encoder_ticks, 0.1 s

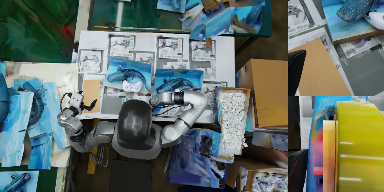R joints -93 -53 78 -39 82 55 3, 156 -9 106, -6 44 -90, 100 5 -5, 64. L joints 15 39 75 -52 -14 77 -86, 155 274 197, 74 -33 -58, -38 -92 2, 82. Camera 15 -24 1111, 19 2 -98, 11 -99 0
994,1445,2941,1602,2979,2674,2084,64,2218,2487,2901,1461,1888,2919,1073,82

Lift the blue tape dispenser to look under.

1000,1412,2942,1574,2936,2658,2118,22,2218,2487,2901,1461,1888,2919,1073,82
